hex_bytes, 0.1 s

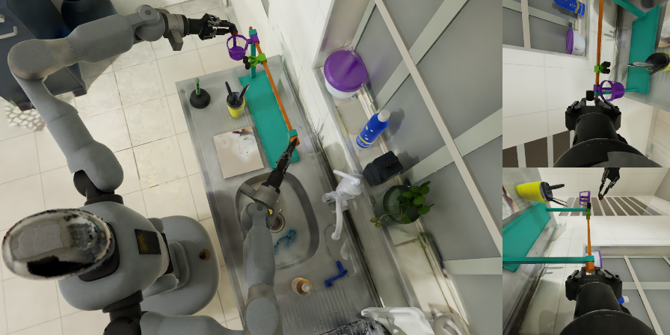R 144 1132 429, 46 0 89, 0 -100 0, 26. L -74 1052 831, 85 43 29, -40 90 -17, 26. Camera 1444, 0 96 29, 100 0 0

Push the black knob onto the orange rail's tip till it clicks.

800800800800800800FFF70B8528F1926814823FFF
